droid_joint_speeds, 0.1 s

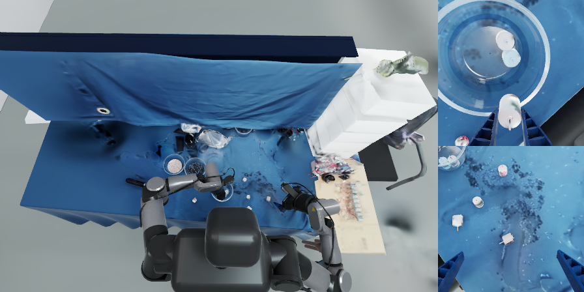R joints 19 -51 -28 -128 101 -82 53, 268 -327 200, 33 37 -87, 74 -68 -1, 101. L joints -66 32 -71 -96 -108 -80 -115, 283 19 98, -11 -10 -99, -76 -63 15, 23. Camera 72 7 1363, 38 1 -92, 1 -100 0

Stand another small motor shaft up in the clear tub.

[0.00, 0.00, 0.00, 0.00, 0.00, 0.00, 0.00, 0.00, 0.00, -0.14, -0.03, 0.21, -0.11, 0.01, 0.00, 0.88]
